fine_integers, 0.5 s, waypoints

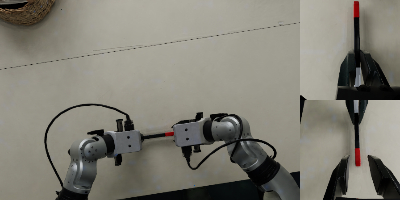R 302 -32 50, -1 69 -72, 100 1 -1, 30. L 300 63 24, 1 -71 -70, -100 -2 1, 9. Camera 355 29 853, 5 -1 -100, -12 -99 0
30193,-3232,4968,-17691,-17751,-6959,2962,30000,6254,2408,17774,-17307,7297,907

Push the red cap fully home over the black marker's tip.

30208,-3739,6621,-17637,-17622,-7023,3024,29916,6377,1278,17847,-17394,7243,0
